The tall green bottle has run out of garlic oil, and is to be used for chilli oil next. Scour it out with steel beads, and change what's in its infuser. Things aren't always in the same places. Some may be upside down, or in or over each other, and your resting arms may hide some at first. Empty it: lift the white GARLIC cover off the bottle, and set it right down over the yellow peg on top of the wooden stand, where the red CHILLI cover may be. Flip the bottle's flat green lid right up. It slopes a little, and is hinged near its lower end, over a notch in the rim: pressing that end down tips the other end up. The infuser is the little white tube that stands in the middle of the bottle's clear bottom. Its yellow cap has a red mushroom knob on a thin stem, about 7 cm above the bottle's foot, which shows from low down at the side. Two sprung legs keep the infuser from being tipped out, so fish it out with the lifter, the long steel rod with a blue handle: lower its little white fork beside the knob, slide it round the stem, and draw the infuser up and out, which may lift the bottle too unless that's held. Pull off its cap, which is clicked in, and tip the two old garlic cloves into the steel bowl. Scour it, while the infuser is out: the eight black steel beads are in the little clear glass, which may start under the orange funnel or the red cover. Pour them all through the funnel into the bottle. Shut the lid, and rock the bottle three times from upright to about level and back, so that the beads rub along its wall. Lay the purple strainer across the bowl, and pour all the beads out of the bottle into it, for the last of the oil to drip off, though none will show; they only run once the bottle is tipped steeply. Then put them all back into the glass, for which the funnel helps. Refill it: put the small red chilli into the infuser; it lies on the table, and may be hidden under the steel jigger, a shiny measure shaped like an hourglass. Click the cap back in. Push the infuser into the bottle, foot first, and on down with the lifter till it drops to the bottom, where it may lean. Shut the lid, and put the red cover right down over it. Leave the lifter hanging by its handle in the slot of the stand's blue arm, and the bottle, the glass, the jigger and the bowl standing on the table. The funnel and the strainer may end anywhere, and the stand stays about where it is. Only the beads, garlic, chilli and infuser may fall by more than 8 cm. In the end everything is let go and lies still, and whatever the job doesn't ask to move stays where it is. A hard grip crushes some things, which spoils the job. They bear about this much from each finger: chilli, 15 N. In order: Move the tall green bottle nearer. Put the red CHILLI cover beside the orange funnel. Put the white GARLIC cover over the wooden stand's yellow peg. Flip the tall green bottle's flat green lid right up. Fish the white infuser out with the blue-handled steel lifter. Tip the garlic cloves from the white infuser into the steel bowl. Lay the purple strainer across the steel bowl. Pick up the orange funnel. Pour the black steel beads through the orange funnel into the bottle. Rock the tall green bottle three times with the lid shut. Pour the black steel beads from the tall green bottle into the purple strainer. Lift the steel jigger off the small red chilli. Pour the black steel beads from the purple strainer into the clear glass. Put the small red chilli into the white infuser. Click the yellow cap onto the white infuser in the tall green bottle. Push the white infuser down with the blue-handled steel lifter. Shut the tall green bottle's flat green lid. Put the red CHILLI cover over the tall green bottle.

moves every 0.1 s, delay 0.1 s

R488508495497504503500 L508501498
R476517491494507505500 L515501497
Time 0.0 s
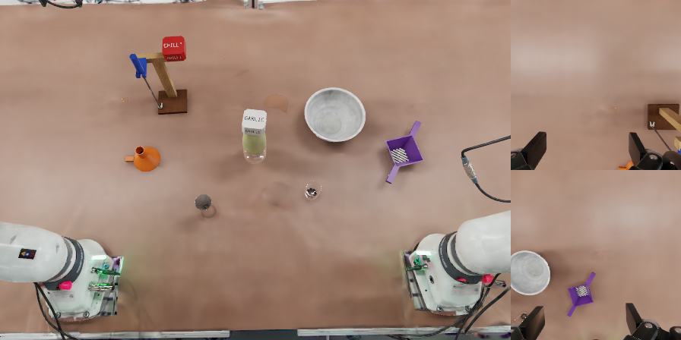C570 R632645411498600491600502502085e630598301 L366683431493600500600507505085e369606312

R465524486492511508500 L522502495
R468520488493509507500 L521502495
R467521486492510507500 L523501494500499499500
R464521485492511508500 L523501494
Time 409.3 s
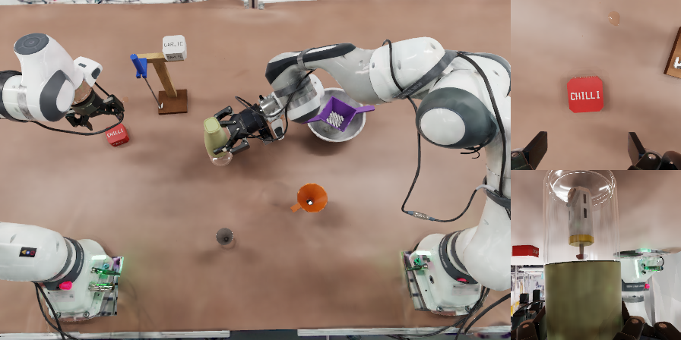C570 R459734355411523460541500409068e588635334 L381739371502600499593499536084e368596284

L486532516500494502500
L489529515500497502500
L491523516
L493519516
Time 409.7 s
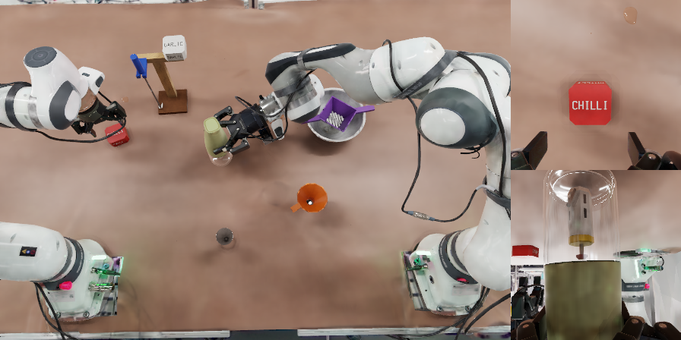C570 R459734355411523460541500409068e588635334 L379749371501600499591499541084e369597293

L494515516
L494512516
L494509516
L494508517
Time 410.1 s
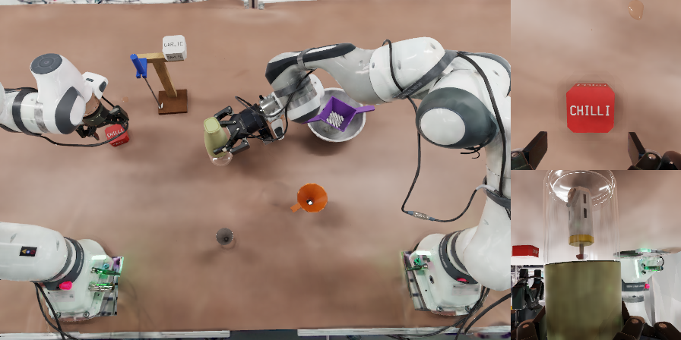C570 R459734355411523460541500409068e588635334 L379753371501600499591500541084e369599297

L494508517501500501500
L494509517
L494509517
L494506517
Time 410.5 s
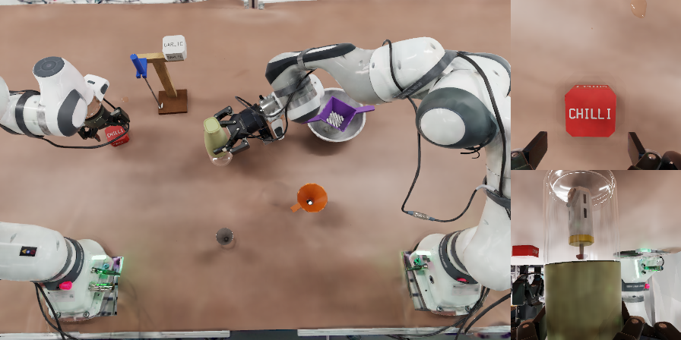C570 R459734355411523460541500409068e588635334 L379756371501600499591499541084e369600300

L495503517
L495501517
L495499518
L495499518
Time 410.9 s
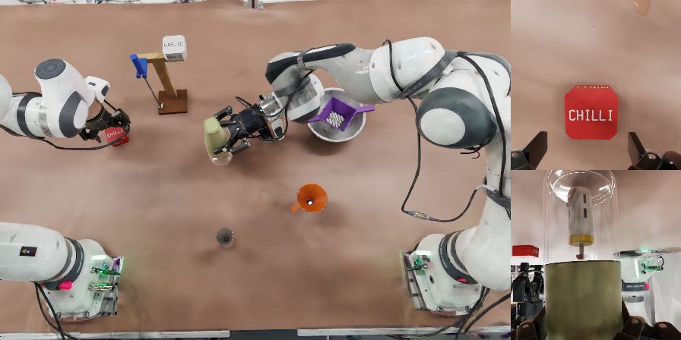C570 R459734355411523460541500409068e588635334 L379757370501600499591500541084e369600301

L495499518
L495500516
L497501511
L499502505
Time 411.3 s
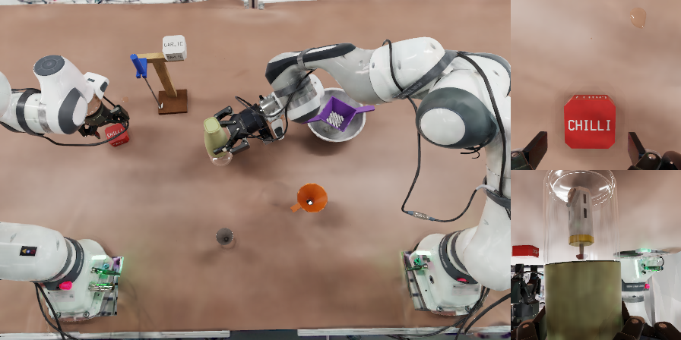C570 R459734355411523460541500409068e588635334 L377756375500600501591499541084e369601302

hold
L501499497
L500498496
L500497497
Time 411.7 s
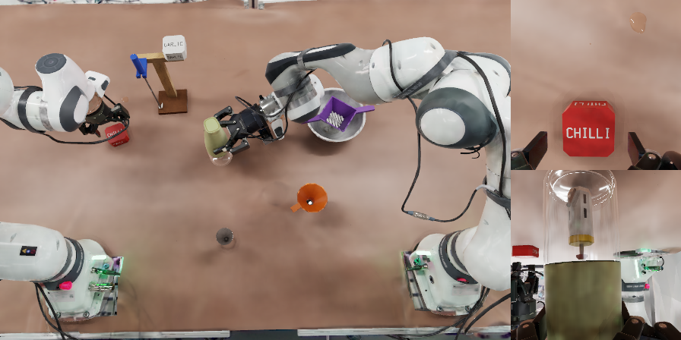C570 R459734355411523460541500409068e588635334 L377758375500600500591500541084e369602304

L501497498
L501497498
L501496499
L501496499
L501496499
L501497499
L501497499
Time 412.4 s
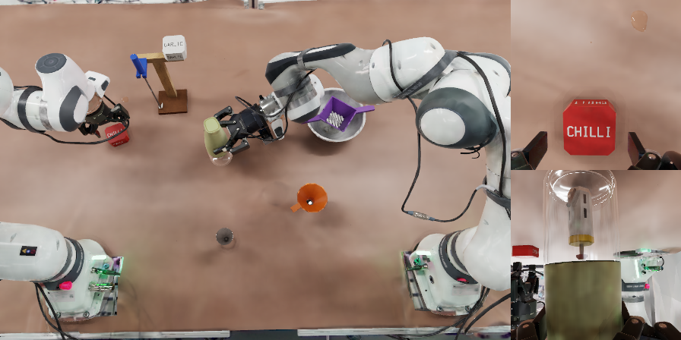C570 R459734355411523460541500409068e588635334 L377757375500600500591500541084e369601304

L501498498
L501499498
L500500498
L500501498
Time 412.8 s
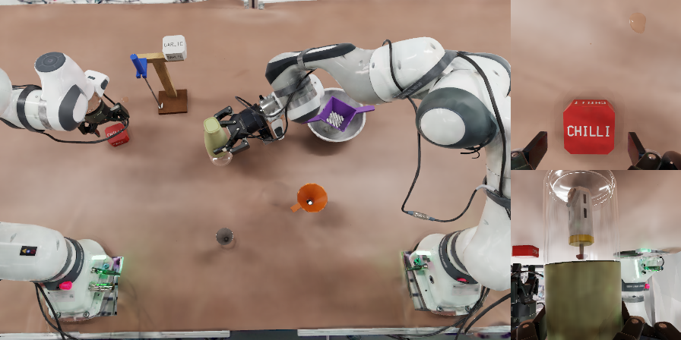C570 R459734355411523460541500409068e588635334 L377757375500600500591500541084e369601303

L500501497
L500509497
L501515498
L501520499
L501519502
L500521504
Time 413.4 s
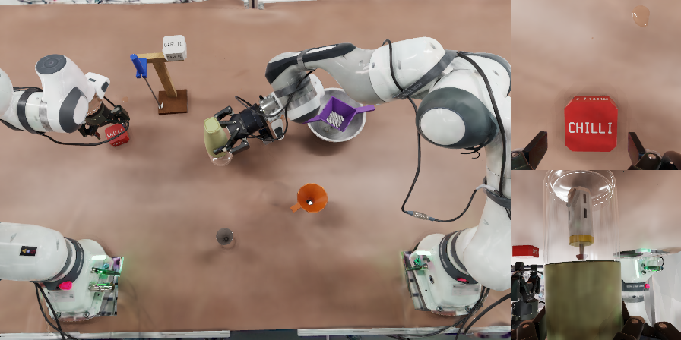C570 R459734355411523460541500409068e588635334 L377758373500600499591501541084e369602304

L500521505
L500521506
L500521506
L500519507
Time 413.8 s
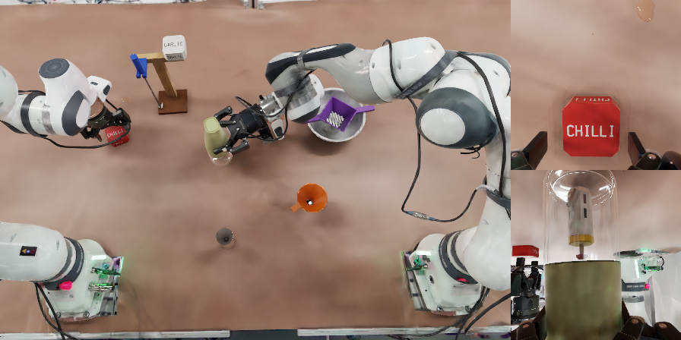C570 R459734355411523460541500409068e588635334 L377761373500600499591501541084e369603307

L500519507
L500518508
L500516508
L500514509
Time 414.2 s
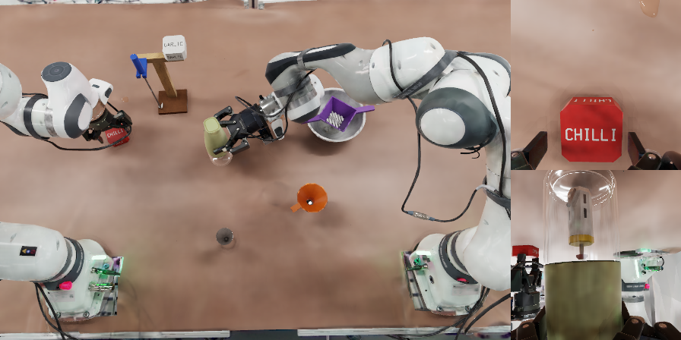C570 R459734355411523460541500409068e588635334 L377764372500600499591501541084e370604309

L500512509
L501511509
L501510510
L501510510
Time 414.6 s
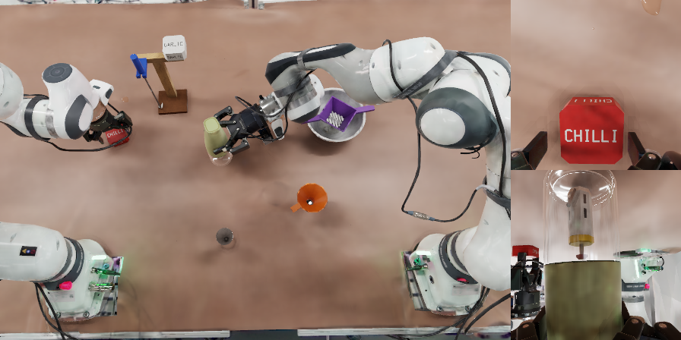C570 R459734355411523460541500409068e588635334 L377764373500600499591500541084e370604310

L500510508
L500508506
L500505504
L499501502
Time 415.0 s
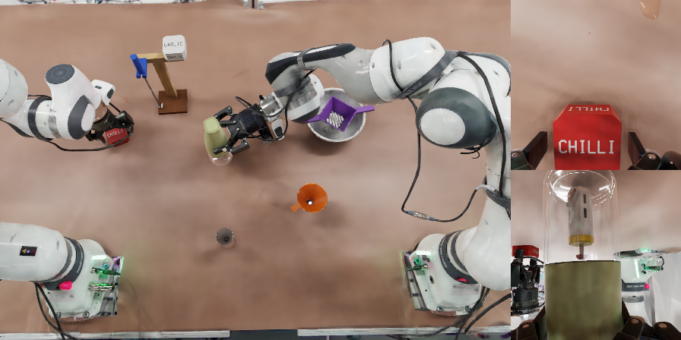C570 R459734355411523460541500409068e588635334 L378767375500600500591500541084e370606313

L499498501
L499496499
L499496499
L499497498
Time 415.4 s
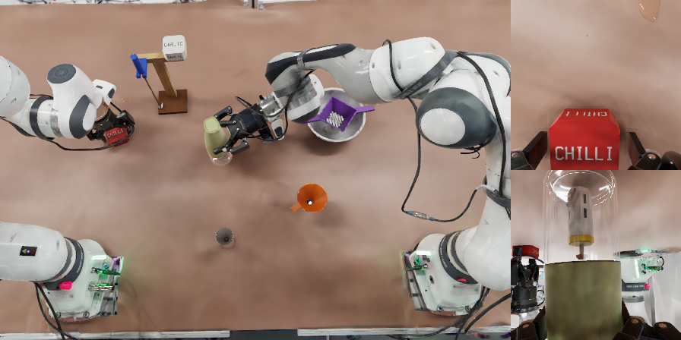C570 R459734355411523460541500409068e588635334 L377768375500600500591500541084e370607314

L499497498
L499497498
L499497498
L500497498
L500497498
L500497498500501500460
L500497497500500500460
L500498497499500500460
L499499496499500500460
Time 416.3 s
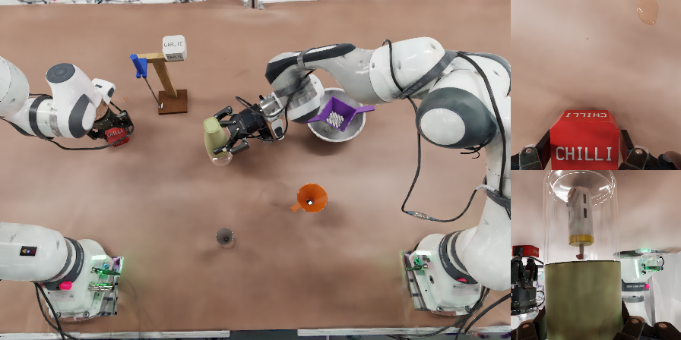C570 R459734355411523460541500409068e588635334 L377767376500600500591500541062e370606313

L500500496499500500460
L500501496499500500460
L500500497499500500460
hold
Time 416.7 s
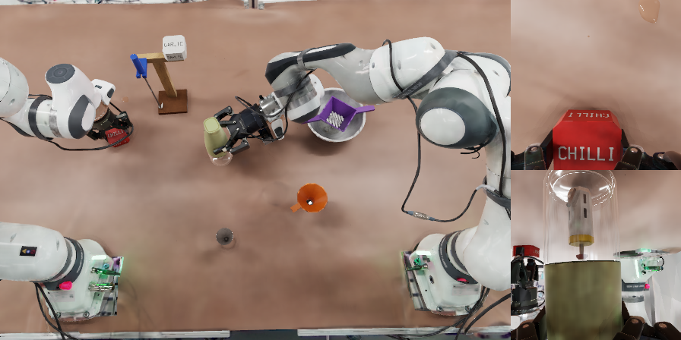C570 R459734355411523460541500409068e588635334 L377767375500600500591500541062e370606313

hold
hold
hold
L500477501
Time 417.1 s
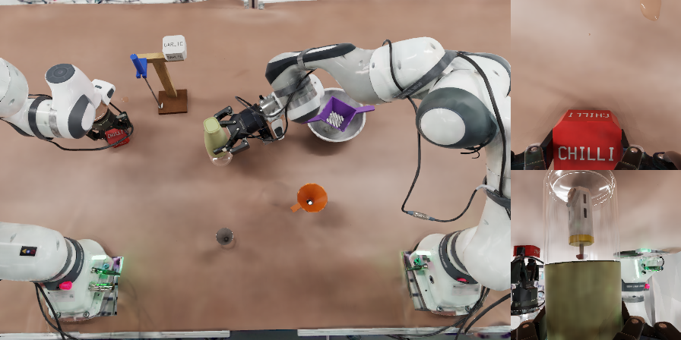C570 R459734355411523460541500409068e588635334 L377767375500600499591500541062e370605311

L500454501
L501433501
L503419501
L509416498
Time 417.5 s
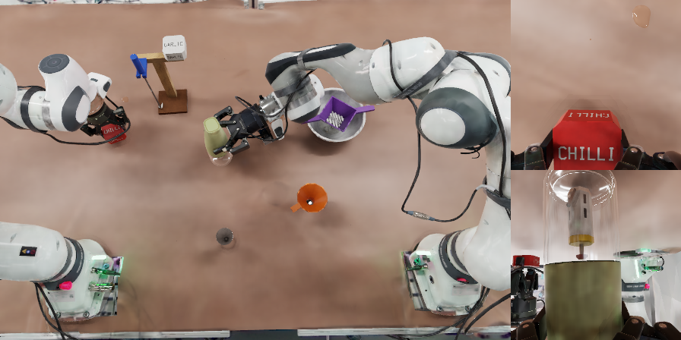C570 R459734355411523460541500409068e588635334 L378753375500600498591501541062e369601300

L514419495
L521425492
L526429492502499500490
L534434492
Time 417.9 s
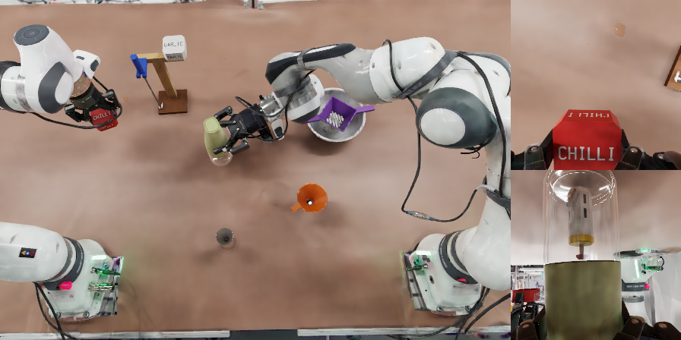C570 R459734355411523460541500409068e588635334 L382729373500600499592501540062e368595279

L540436494502498500490
L547439495502498500490
L553442496
L559447496
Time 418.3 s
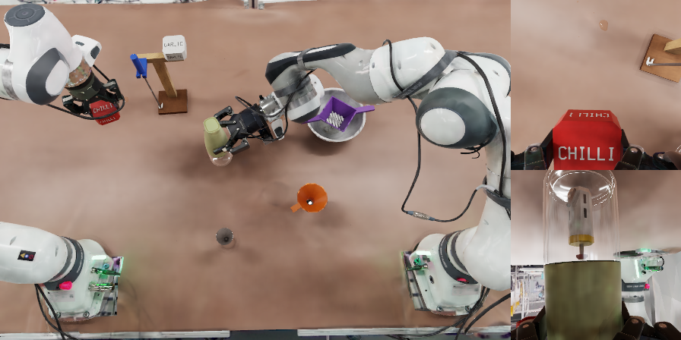C570 R459734355411523460541500409068e588635334 L394711369499600500591501541062e367595264

L563452495502498500490
L560462496
L556469497
L552475498
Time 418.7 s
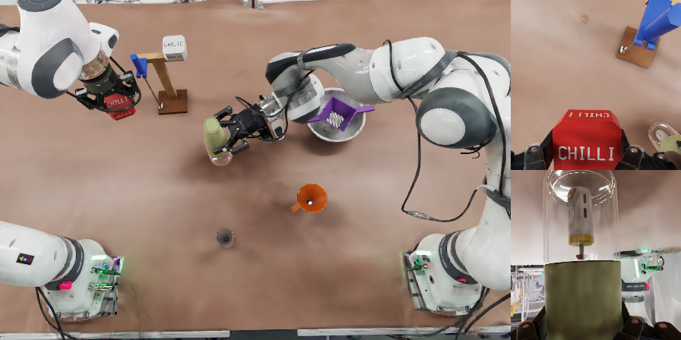C570 R459734355411523460541500409068e588635334 L410698365498600502591501541062e367595258

L537483502
L538486502
L543487501
L550487499
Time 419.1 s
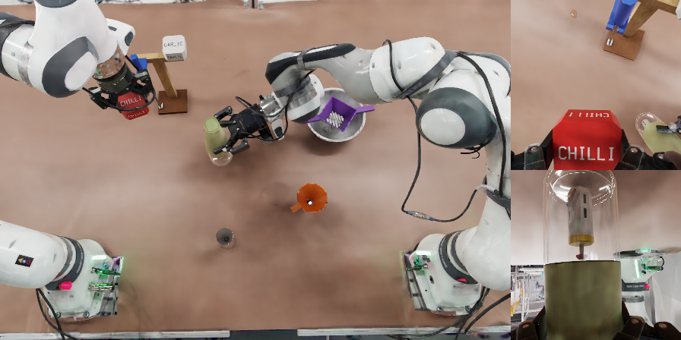C570 R459734355411523460541500409068e588635334 L419694362498600503591501541062e368595257

L543490502
L546493502
L550495503499498499490
L556496501
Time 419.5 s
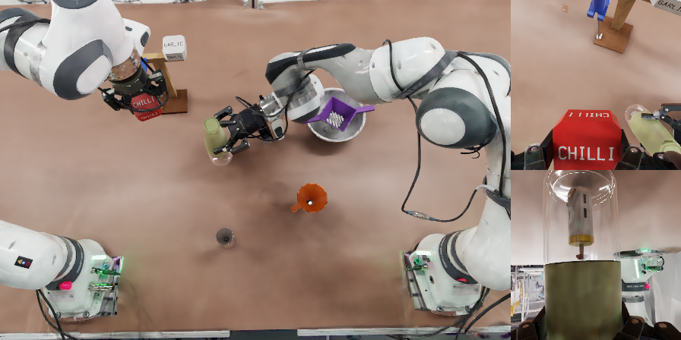C570 R459734355411523460541500409068e588635334 L429690360497600505591500541062e369595258

L548498503
L549500503
L551502503497499499490
L556503502
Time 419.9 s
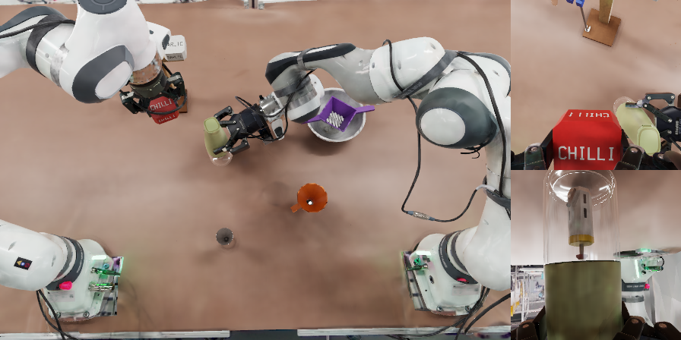C570 R459734355411523460541500409068e588635334 L441689357497600505591500542062e371595261

L548503503
L549506503498499499490
L548509504
L549510504500499500490
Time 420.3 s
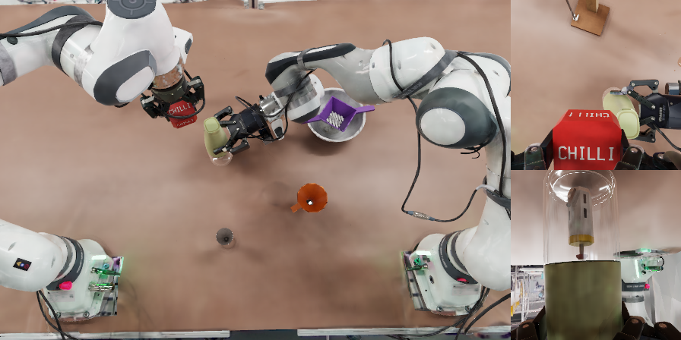C570 R459734355411523460541500409068e588635334 L452690354498600504590500543062e373595266

L546510506
L538515510
L530519513
L524521515
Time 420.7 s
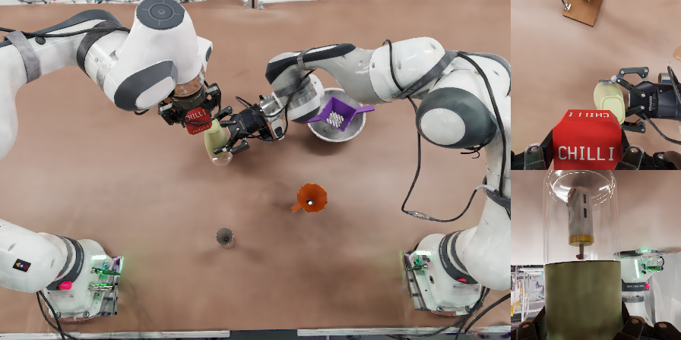C570 R459734355411523460541500409068e588635334 L460693351497600504590501543062e376595270

L521520515
L519517514
L518514512
L517513512
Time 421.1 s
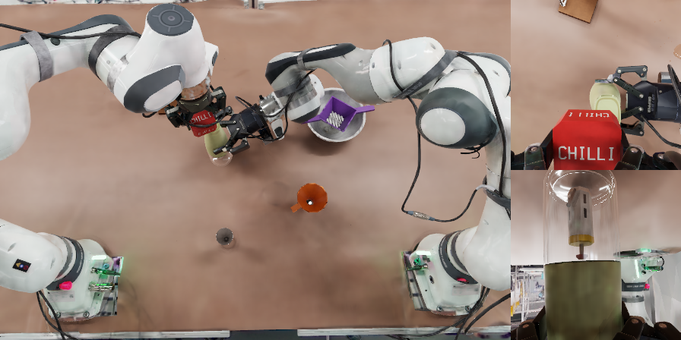C570 R459734355411523460541500409068e588635334 L461697352497600503590502543062e377595273

L517513511
L517515511
L516514511
L515513511
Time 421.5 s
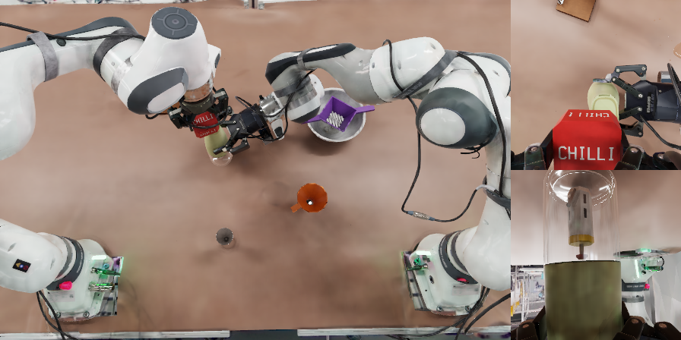C570 R459734355411523460541500409068e588635334 L462699352497600503590502543062e378595275

L514510511
L513508511
L513507511
L513507511
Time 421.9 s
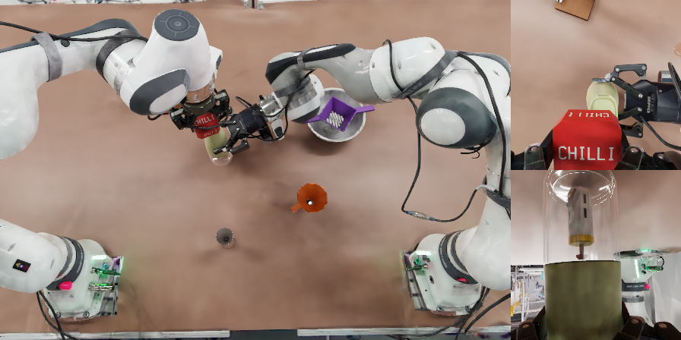C570 R459734355411523460541500409068e588635334 L463699353497600504590501543062e379595276

L512507509
L509505507
L506501506
L503498505
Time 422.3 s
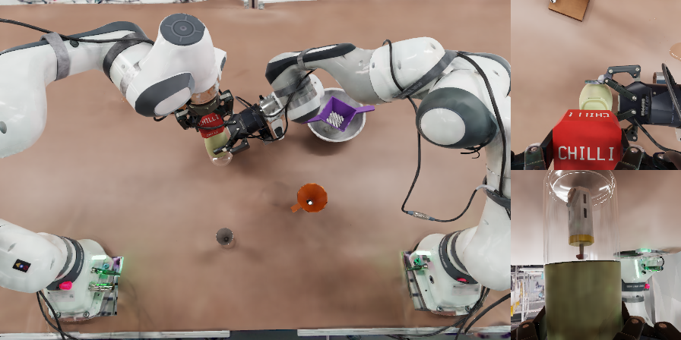C570 R459734355411523460541500409068e588635334 L466702354498600504590500543062e380596278

L501496503
L499496501
L498498498
L497499497
